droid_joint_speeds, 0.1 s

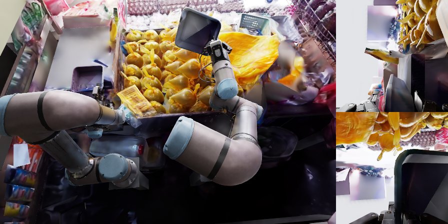R joints 56 -108 142 -211 -59 4, 507 -262 442, 100 -5 -4, 5 99 9, 11. L joints 92 -76 145 -69 93 -269, 506 389 125, 100 -1 2, 2 0 -100, 60. Camera -158 11 1025, 45 -3 -89, -8 -100 -1

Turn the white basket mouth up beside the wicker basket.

[0.20, -0.26, -0.30, 1.41, -0.13, -0.27, 1.00, 0.02, -0.20, 0.29, -0.08, 0.02, 0.00, 0.31]
